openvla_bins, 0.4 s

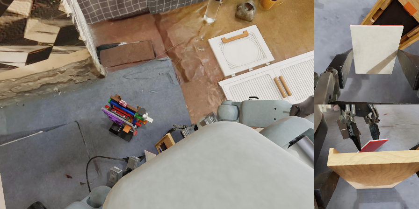R 52 183 1052, -80 50 32, -45 -86 24, 95. L -33 246 1082, 54 -33 78, 84 25 -48, 59. Camera 1202, 0 -29 -96

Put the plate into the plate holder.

128 128 128 128 128 128 209 138 122 128 167 141 166 120
